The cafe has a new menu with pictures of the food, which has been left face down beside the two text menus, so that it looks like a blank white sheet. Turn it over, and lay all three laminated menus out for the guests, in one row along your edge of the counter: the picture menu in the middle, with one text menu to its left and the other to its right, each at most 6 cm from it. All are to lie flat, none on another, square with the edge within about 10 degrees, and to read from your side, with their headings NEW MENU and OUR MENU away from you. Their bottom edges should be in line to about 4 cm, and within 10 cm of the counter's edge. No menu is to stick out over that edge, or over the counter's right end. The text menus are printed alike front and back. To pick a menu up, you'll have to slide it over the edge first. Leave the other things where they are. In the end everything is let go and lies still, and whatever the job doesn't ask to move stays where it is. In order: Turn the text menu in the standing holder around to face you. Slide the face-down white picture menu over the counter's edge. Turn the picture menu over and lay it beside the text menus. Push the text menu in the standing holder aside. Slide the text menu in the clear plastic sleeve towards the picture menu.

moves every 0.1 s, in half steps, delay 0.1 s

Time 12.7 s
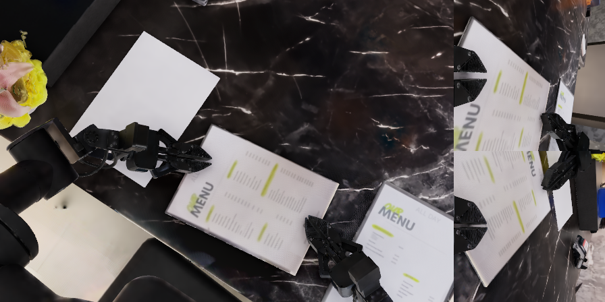C577 R540788278451545575583498555003e555706167 L489788311589546494492501400008e391707262

R475514452 L533510534
R473514453 L535510533498502504500
R470514455 L537510529
R466514457 L537510529
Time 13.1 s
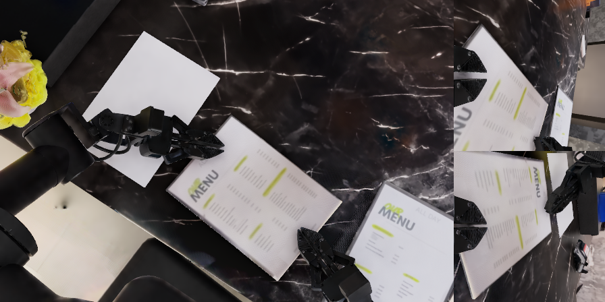C577 R535788272452545575584498555003e554705161 L496788318588546493491501400008e397710268

R464514461 L537510522
R462514462494502501500 L538510519
R459512464494504501500 L540510515
R455512466 L541510512
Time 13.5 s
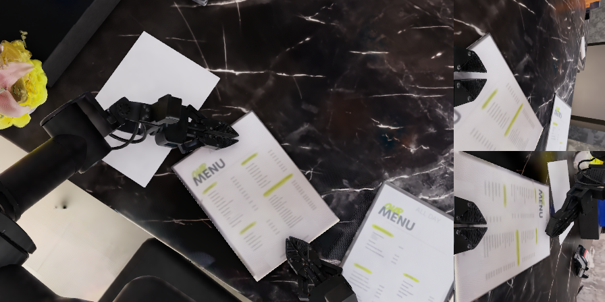C577 R528788267453546576584498553003e553704156 L505788324588546493491501400008e405711272

R453512470 L540510508
R455512476496504500500 L541510505
R454512479 L543510501498498501500e539510499
R451512479497504502500 L543510497e537510496
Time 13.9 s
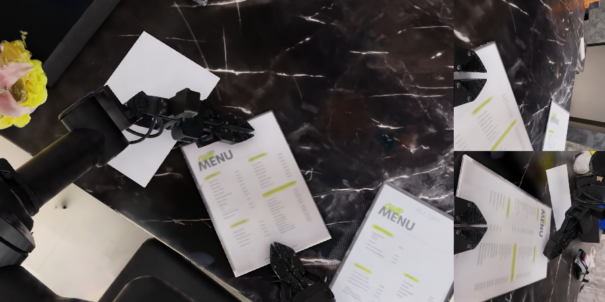C577 R520788265455546576585498552003e551703152 L513788326588546493492501400008e411713274

R453512485497504502500 L542512495
R451510486495504503500 L541512493499498503500
R451510490494504501500 L542512488
R452510495496506500500 L540512482498498504500
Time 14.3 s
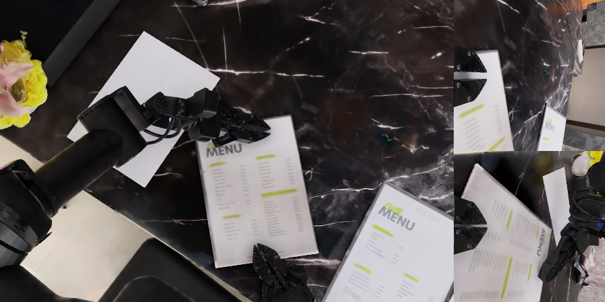C577 R512788265456546577587498550003e548704151 L521788326589546495493501400008e417714274

R452510499497506502500 L541514479498496504500
R453510501497506502500 L541514475
R457510503497506502500 L538514469498498501500
R458510508497506502500 L536514468497498502500
